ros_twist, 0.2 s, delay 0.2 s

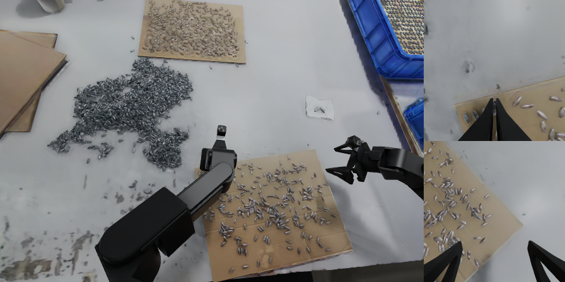R 483 -194 113, 36 50 -79, 82 -57 1, 79. L 517 177 43, 28 -2 -96, -17 -99 -2, 3. Camera 259 284 820, 39 -12 -91, -8 -99 10

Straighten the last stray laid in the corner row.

right_twist: {linear: {x: 0.000, y: 0.000, z: 0.000}, angular: {x: 0.00, y: 0.00, z: 0.00}}
right_gripper: {position: 0.080}
left_twist: {linear: {x: 0.000, y: 0.000, z: 0.006}, angular: {x: -0.02, y: -0.04, z: 0.67}}
left_gripper: {position: 0.000}
